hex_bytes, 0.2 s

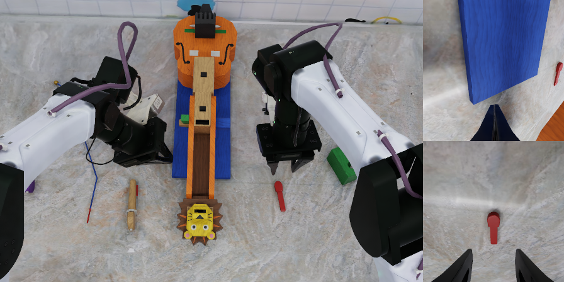R 150 772 353, 3 97 -23, 99 0 12, 36. L -65 785 377, 60 80 0, 80 -60 -2, 0. Camera 841, 2 88 47, 100 -2 0

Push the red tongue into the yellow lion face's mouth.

8597C18E181987A7E99D97FB7F6803800800800FFF
